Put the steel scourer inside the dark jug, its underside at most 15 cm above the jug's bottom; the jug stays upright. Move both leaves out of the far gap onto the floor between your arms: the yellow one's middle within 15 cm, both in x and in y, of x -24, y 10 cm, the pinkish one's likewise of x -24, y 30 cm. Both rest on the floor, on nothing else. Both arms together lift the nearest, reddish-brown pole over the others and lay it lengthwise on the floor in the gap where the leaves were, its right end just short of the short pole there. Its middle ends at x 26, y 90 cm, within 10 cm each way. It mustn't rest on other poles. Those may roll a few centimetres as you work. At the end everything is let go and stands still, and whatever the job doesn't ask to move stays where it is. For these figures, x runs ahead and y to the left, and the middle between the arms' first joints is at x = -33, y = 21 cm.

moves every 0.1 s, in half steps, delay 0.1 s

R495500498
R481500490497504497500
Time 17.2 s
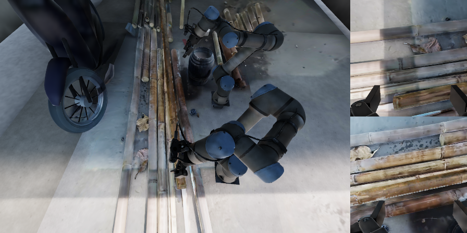C559 R515668482452587502508502600087 L500668290452588504507499600088

R459502477492510497500
R434504461489516494500
R413510445486520490500
R393518432484524487500
R378530420482528486500
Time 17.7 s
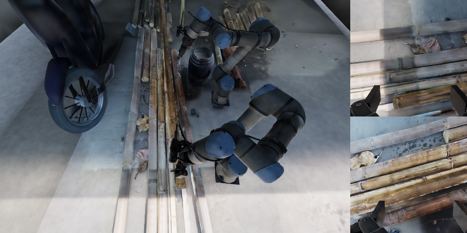C559 R503670475456590501519508598087 L500668290452588504507499600088

R364544406481532484500
R354560393481534484500
R347580381482538481500
R348600372484540480500
R352620364485544478500
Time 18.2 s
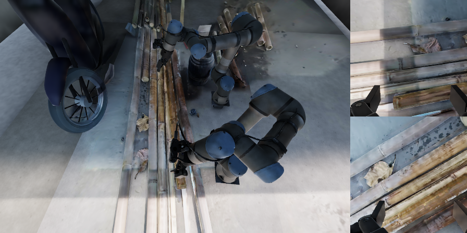C559 R468685450470595498548518586087 L500668290452588504507499600088

R360640358488544479500
R368660356490544478500
R384674358490544480500
R400684361492544479500
R418688369495542481500
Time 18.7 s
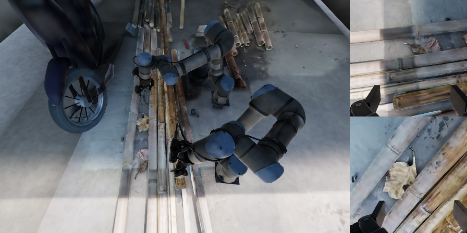C559 R442716422483599497575514565087 L500668290452588504507499600088

R434688377497540482500
R452682390500536483500
R466670404501532485500
R478652421502528489500
R487626439501522491500
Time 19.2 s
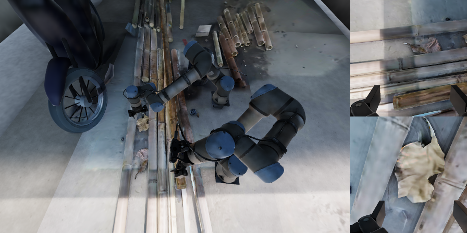C559 R429760395497600499592503538087 L500668290452588504507499600088

R493596453502518493500
R496558472500510496500
R499526485
R500508496
hold
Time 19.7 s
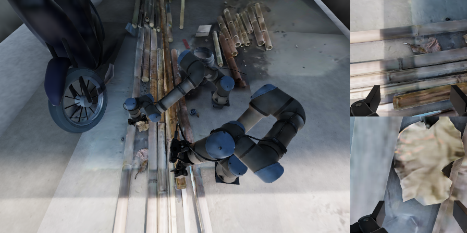C559 R428772389500600500595500531087 L500668290452588504507499600088

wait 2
R502510499
R502518499
R501524502
R501524502
R501520502
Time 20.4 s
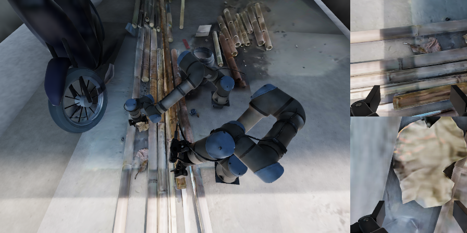C559 R428776389500600500595500531087 L500668290452588504507499600088

R501520502
R501522502
R501524502
R501524504
R501520504
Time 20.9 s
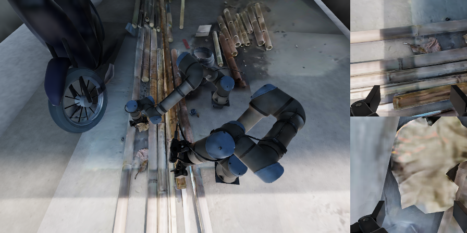C559 R428780389500600500595500531087 L500668290452588504507499600088

R501520504
R501522502
R501524502
R501524502
R499520503
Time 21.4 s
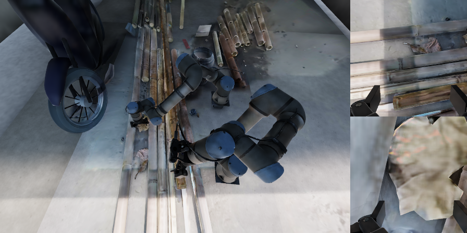C559 R429785390500600500595500531087 L500668290452588504507499600088

R499520503
R499520503
R501520502
R501518502
R501516502
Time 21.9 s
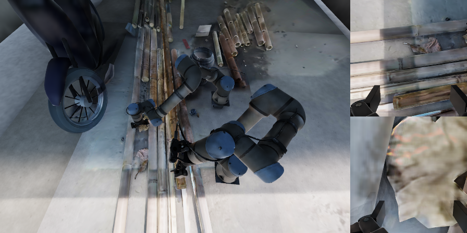C559 R429789390500600500595500531087 L500668290452588504507499600088

R498514501
R498512501
R499510503
R498508501
R501510502
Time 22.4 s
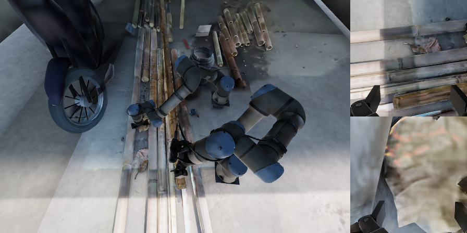C559 R429791390500600500595500531087 L500668290452588504507499600088

R501510502
R501508502
R500508500
R500508500
R500508500
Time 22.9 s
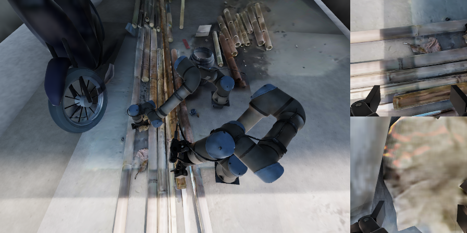C559 R429793390500600500595500531087 L500668290452588504507499600088

R498506501
R498506501
R498506501
R498506501
R498506501
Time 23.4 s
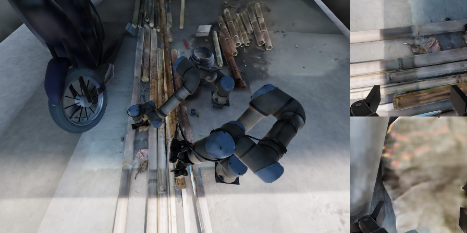C559 R429795390500600500595500531087 L500668290452588504507499600088

R500506500
R500506500
R500504500
R501504502
hold
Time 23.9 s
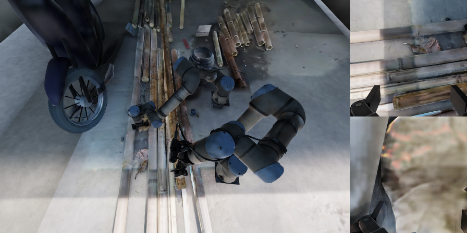C559 R429795390500600500595500531087 L500668290452588504507499600088

hold
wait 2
R497500499500498500460
R496500500500498500460
R493500498500498500460
R493500498500500500460
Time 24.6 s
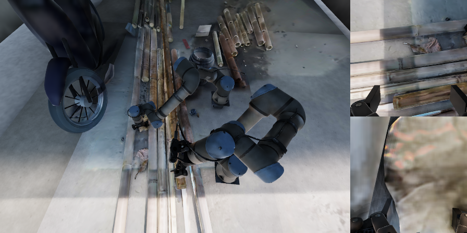C559 R428796390500600500595500532062 L500668290452588504507499600088

R495500498500500500460
R498500501500500500460
R498500501500500500460
R498500501500500500460
hold
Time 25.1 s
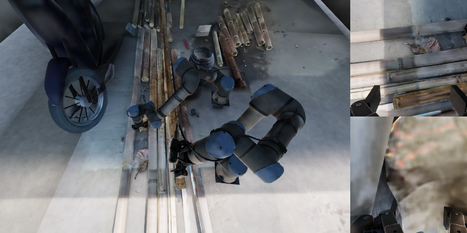C559 R428796390500600500595500532053 L500668290452588504507499600088

hold
R509474501
R518448502
R520408501
R514386497
R527374498
R545374500
R565378501
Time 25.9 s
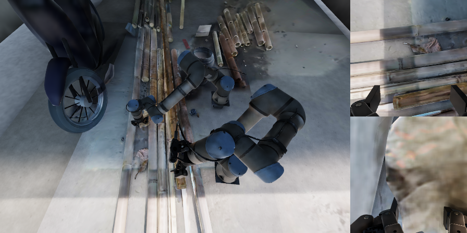C559 R432775390500600500595500532053 L500668290452588504507499600088

R570382503
R568398504
R563406502
R537442501
R516472498
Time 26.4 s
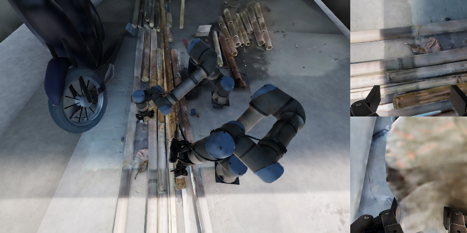C559 R448751391500600500595500532053 L500668290452588504507499600088

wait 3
R509500490
R537502467
R579506431
R627508400
R669514382500502500490
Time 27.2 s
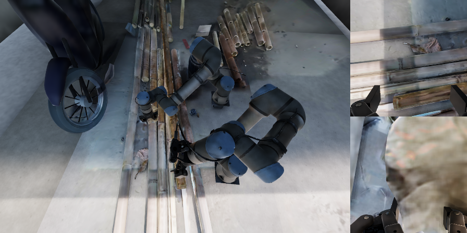C559 R459752381500600500595500532053 L500668290452588504507499600088

R707520380
R738524390500504500490
R763530410
R775534440
R781538472498502501490
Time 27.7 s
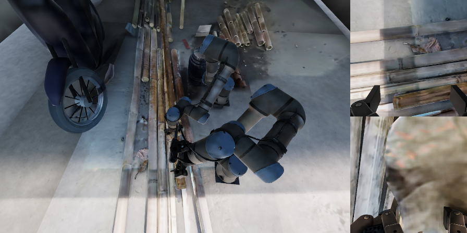C559 R506758360501600501595499530053 L500668290452588504507499600088

R771540508
R753542540498504501490
R726544566
R692542583
R657540592500502500490
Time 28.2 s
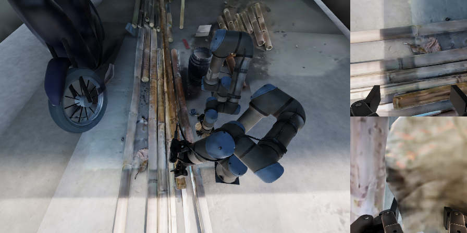C559 R568769368500600500596500528053 L500668290452588504507499600088

R623536592
R592532583
R561524564
R535514540
R515504518
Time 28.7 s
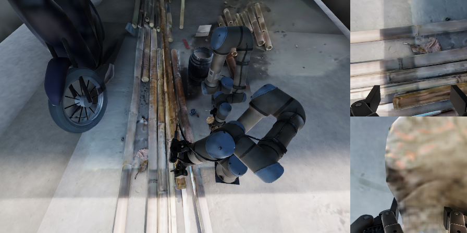C559 R587775384500600500596500527053 L500668290452588504507499600088

R503500503
hold
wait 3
R500512500
R500524500
R501530502
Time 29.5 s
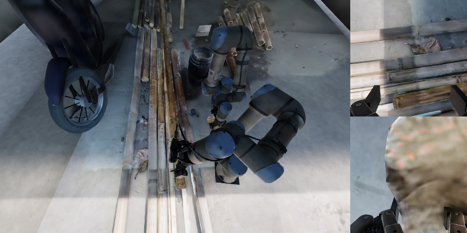C559 R588777385500600500596500527053 L500668290452588504507499600088

R501530502
R501530502
R501530502
R501528502
R501526502
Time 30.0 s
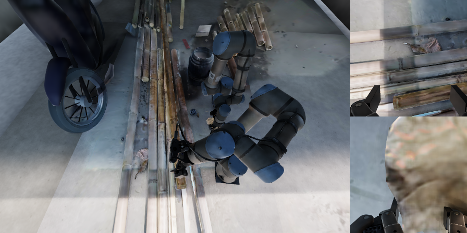C559 R588784385500600500596500527053 L500668290452588504507499600088

R500526500
R500522500
R500520500
R501516502
R501516502
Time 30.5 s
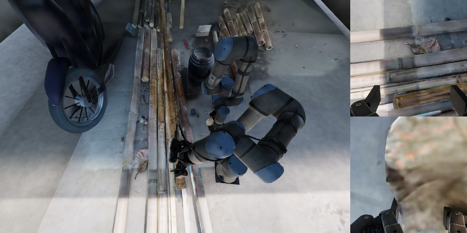C559 R588788385500600500596500527053 L500668290452588504507499600088

R501514502
R500514500
R500512500
R498510501
R498508501
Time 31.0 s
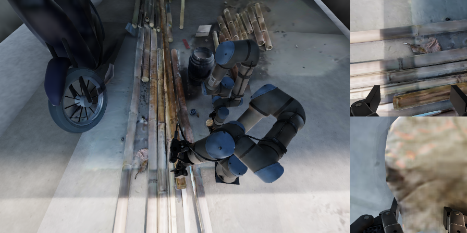C559 R588791385500600500596500527053 L500668290452588504507499600088

R499508503
R501510502
R501508502
R500508500
R500506500
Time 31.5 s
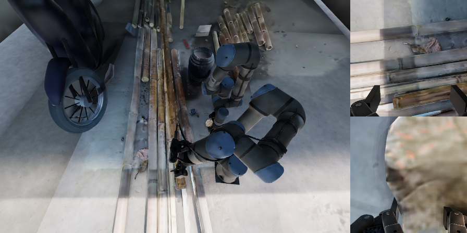C559 R588793385500600500596500527053 L500668290452588504507499600088

R500506500
R500506500
R500506500
R500506500
R501506502
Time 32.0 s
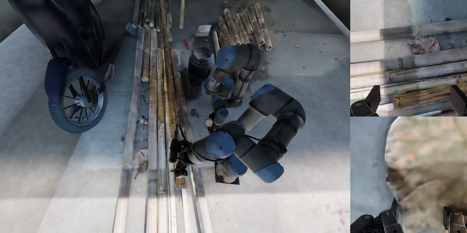C559 R588794385500600500596500527052 L500668290452588504507499600088

R501506502
R501506502
R500506500
R500506500
hold
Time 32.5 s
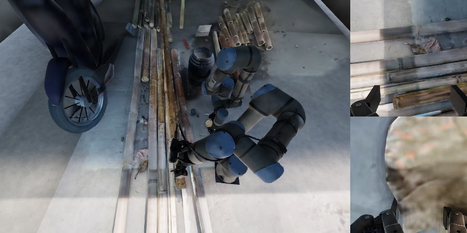C559 R588795385500600500596500527052 L500668290452588504507499600088

hold
hold
hold
R500500500500502500535
R500500500500502500535
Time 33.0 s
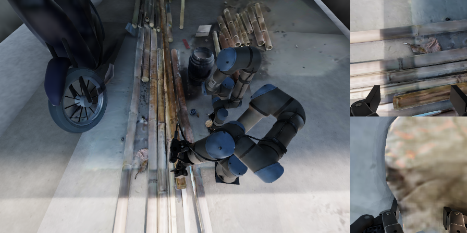C559 R588795385500600500596500527052 L500668290452588504507499600088

R500498500500500500535
R500498500500500500528
R500484500500500500515
R500470500
R499446498
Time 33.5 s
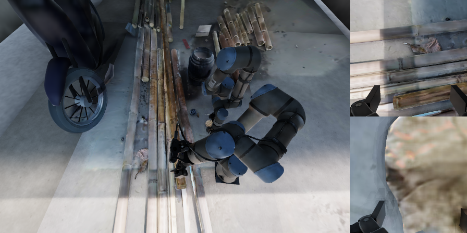C559 R588793385500600500596500526087 L500668290452588504507499600088

R499436498
R499420498
R500412500
R499412498
R499420498
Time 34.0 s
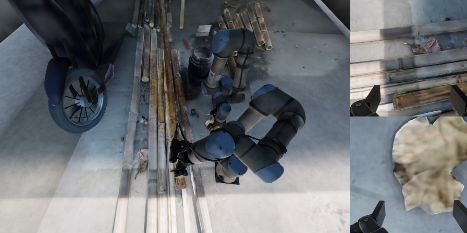C559 R588778386500600500596500526087 L500668290452588504507499600087

R499452498
R500478500
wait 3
R491500504
R467500515500504500500
R432502535500510500500
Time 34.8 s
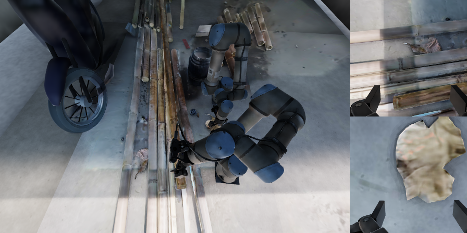C559 R586770386500600500597500526087 L500668290452588504507499600087

R400504557500516500500
R381504580500518500500
R373504600500520500500
R376504618500522500500
R386506633500524500500
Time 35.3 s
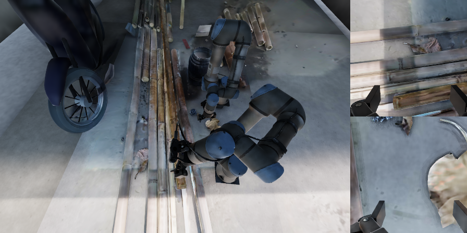C559 R564771401500600500599500514087 L500668290452588504507499600087

R405504637500522500500
R427504633500520500500
R447504619500516500500
R466504596500514500500
R480502561500508500500
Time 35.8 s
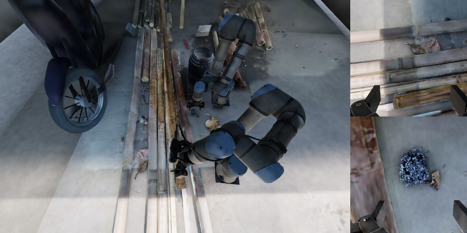C559 R545772432500600500600500497087 L500668290452588504507499600087

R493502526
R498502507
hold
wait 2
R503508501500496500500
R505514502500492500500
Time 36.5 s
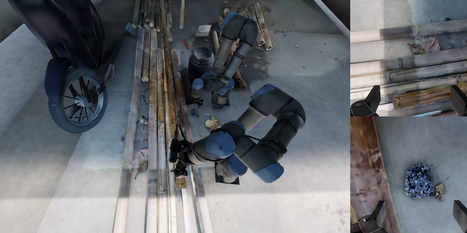C559 R544772435500600500600500496087 L500668290452588504507499600087

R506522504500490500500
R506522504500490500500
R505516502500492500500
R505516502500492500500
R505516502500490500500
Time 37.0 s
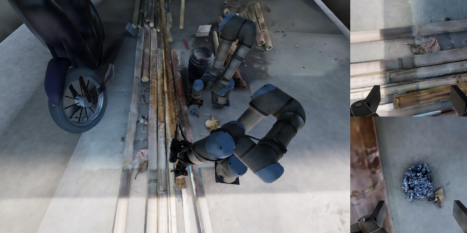C559 R545776436500600500600500503087 L500668290452588504507499600087

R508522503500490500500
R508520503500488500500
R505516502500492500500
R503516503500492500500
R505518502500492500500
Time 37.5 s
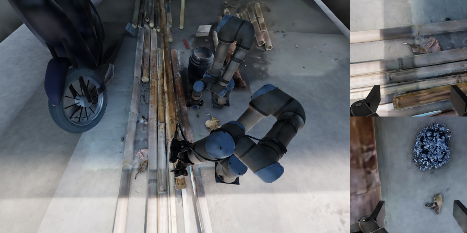C559 R546780436500600500599500510087 L500668290452588504507499600087

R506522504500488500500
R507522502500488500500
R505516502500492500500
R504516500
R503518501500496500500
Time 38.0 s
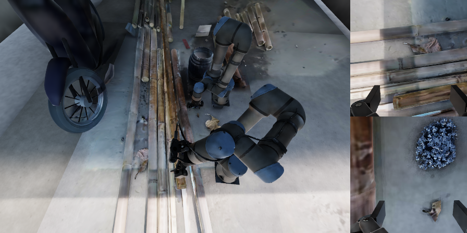C559 R547784437500600500599500517087 L500668290452588504507499600087

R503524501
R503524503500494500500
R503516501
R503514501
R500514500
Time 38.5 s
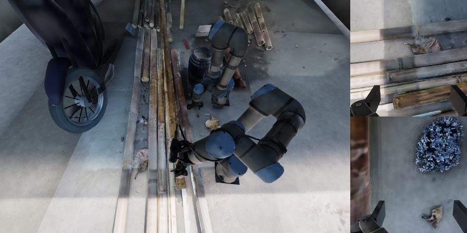C559 R548789437500600499598500520087 L500668290452588504507499600087

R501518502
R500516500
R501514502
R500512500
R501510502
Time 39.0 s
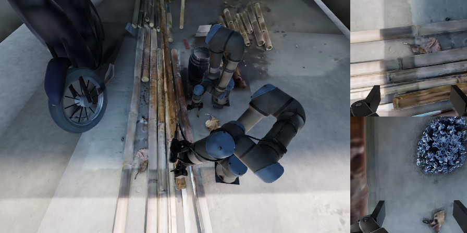C559 R548792437500600499598500520087 L500668290452588504507499600087

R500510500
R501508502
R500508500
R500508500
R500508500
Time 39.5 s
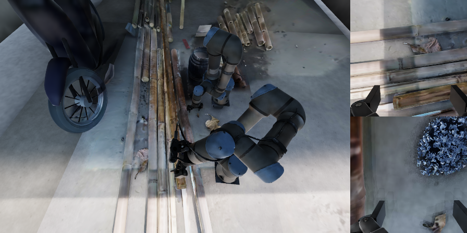C559 R548794437500600500598500520087 L500668290452588504507499600087

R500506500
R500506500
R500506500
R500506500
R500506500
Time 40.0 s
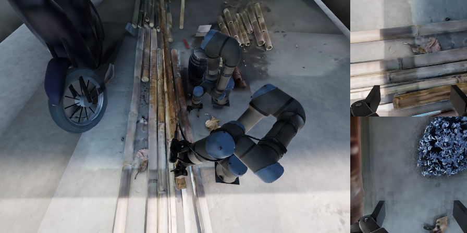C559 R548795437500600499598500520087 L500668290452588504507499600087

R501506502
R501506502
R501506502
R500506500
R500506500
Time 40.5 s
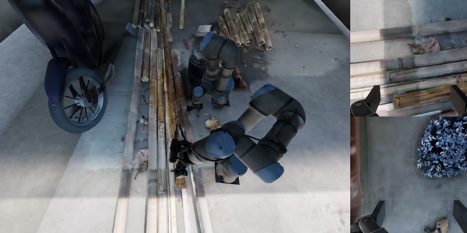C559 R548797437500600499598500520087 L500668290452588504507499600087

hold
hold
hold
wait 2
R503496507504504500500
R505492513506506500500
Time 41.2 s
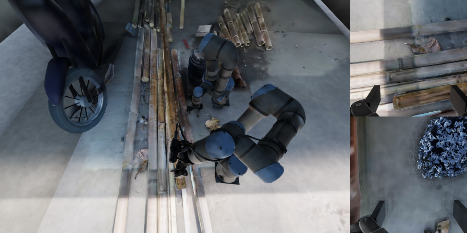C559 R548797437500600500598500519087 L500668290452588504507499600087

R505490519508510499500
R505490518508508499500
R503492520508510499500
R503492520509510501500
R504494522508510499500
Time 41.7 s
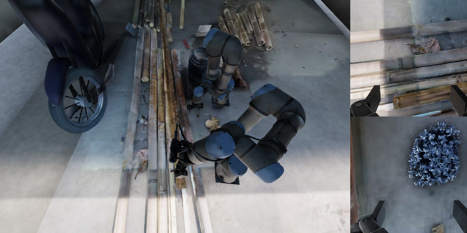C559 R549795441501600506599498513087 L500668290452588504507499600087

R503494520508508499500
R503496520508508499500
R503498520509510501500
R504500522509510501500
R503500520506508500500
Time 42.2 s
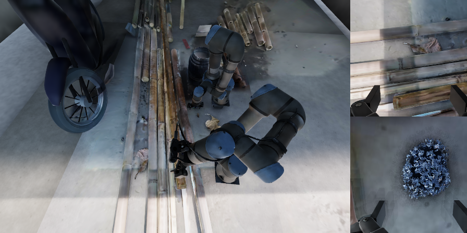C559 R550794446502599513600497505087 L500668290452588504507499600087

R503500520506508500500
R502500521506510500500
R502502521508510499500
R501502519506508500500
R502502510504504499500
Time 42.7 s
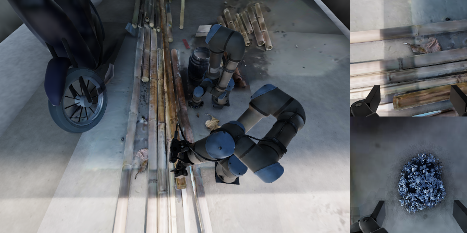C559 R550795451503598518600497499087 L500668290452588504507499600087

R502502510504504499500
R502504512504506499500
R501504513506506500500
R501502513504506500500
R502502510504504500500
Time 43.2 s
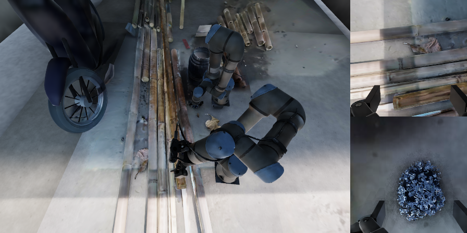C559 R551795453505597522600497494087 L500668290452588504507499600087

R502502510
R501502508504504499500
R501502508
R500502506
R500502506503502501500
